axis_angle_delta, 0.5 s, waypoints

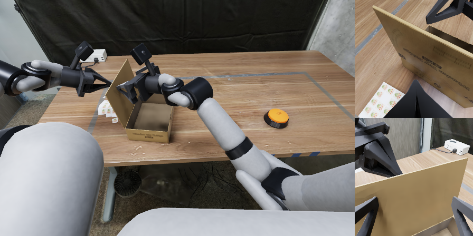R 536 222 184, 46 86 -24, 88 -47 1, 89. L 545 301 166, 46 -71 -53, -84 -54 -1, 0. Base. Camera 68 59 507, 69 2 -72, 2 -100 0

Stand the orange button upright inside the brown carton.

right position: -0.2 -3.4 -0.4; rotation: -0.44 0.50 -0.75 5.5; gripper: 9.0
left position: -0.1 -0.1 0.0; rotation: -0.23 0.62 -0.75 0.2
base: 0.0 0.0 0.2
